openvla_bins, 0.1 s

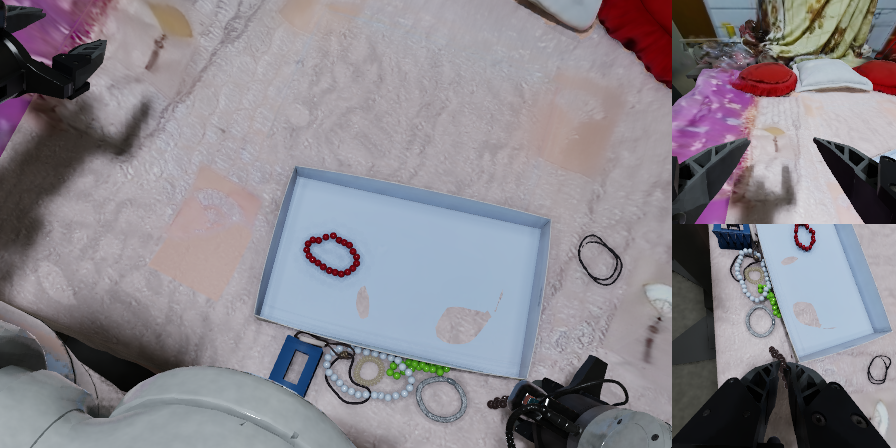R 217 205 833, -22 -2 98, 52 -85 10, 9. L -298 -212 810, 39 -52 76, 88 45 -15, 79. Camera 942, 0 -31 -95

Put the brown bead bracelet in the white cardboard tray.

127 128 125 128 128 128 9 128 128 128 128 128 128 255
